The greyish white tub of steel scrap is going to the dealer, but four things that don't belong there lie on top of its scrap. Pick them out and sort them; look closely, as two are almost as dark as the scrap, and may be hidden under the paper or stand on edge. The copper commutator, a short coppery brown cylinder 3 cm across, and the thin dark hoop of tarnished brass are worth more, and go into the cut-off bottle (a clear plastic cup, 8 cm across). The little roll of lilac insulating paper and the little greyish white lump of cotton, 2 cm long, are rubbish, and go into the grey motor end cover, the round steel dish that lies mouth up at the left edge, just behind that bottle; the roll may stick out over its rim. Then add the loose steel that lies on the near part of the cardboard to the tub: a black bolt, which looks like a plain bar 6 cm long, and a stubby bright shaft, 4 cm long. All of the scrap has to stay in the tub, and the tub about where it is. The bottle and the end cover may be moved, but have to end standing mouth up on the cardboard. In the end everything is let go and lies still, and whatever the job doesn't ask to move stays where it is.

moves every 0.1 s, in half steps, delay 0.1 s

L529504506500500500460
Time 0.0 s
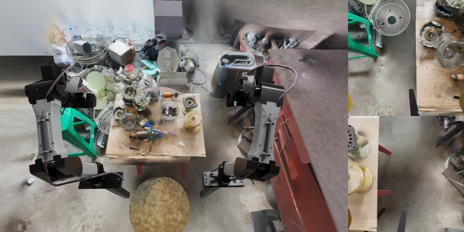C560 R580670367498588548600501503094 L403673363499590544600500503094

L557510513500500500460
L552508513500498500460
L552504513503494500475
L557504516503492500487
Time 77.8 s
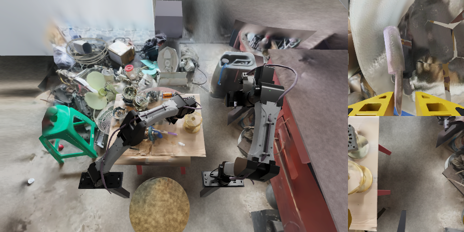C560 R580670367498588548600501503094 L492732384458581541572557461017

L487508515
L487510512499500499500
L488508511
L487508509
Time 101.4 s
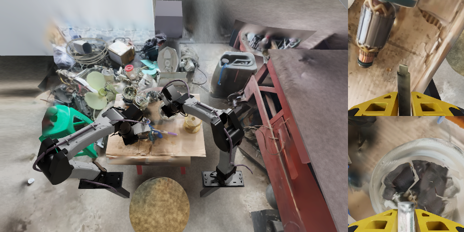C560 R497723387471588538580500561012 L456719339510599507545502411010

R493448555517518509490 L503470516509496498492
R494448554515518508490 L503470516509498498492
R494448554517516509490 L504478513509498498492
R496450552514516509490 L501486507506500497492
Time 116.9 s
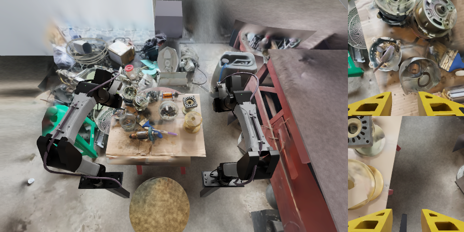C560 R563695376491589544598500519023 L434696379510591541597500476021

hold
hold
hold
hold
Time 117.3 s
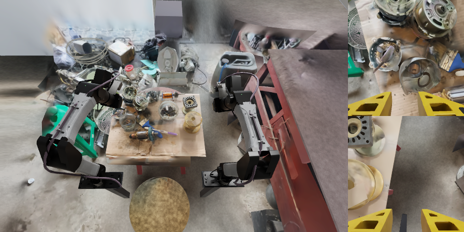C560 R563695376491589544598500519023 L434696379510591541597500476021

hold
hold
hold
hold
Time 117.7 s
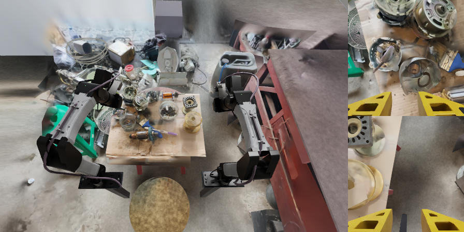C560 R563695376491589544598500519023 L434696379510591541597500476021

done
